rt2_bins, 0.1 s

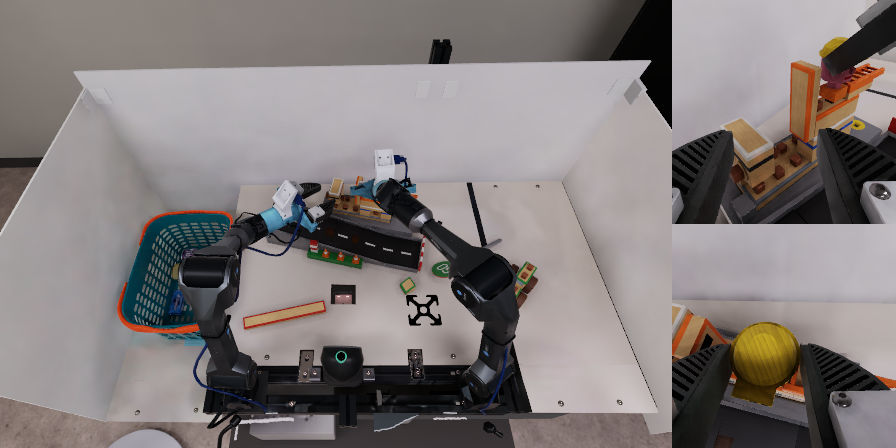R 479 -67 188, 72 2 -70, 3 -100 1, 46. L 462 87 167, 60 -78 -17, -80 -61 -1, 56. Camera -196 35 1006, 56 2 -83, 0 -100 -2

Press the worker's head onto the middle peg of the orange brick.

0 128 128 128 128 128 128 251 128 128 128 128 128 128 99
